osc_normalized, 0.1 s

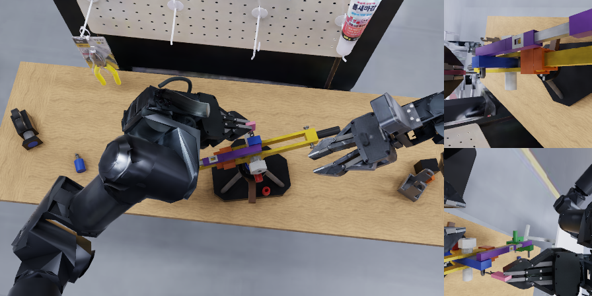R 415 -152 417, -28 78 -55, 94 33 -1, 23. L 473 -6 406, 26 -70 -66, 94 33 1, 6. Camera 136 -7 1164, 36 4 -93, 11 -99 0

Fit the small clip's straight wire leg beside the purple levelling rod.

[0.000, 0.000, 0.000, 0.000, 0.000, 0.000, 0.55, 0.000, 0.000, 0.000, -0.018, -0.001, -0.001, 1.00]
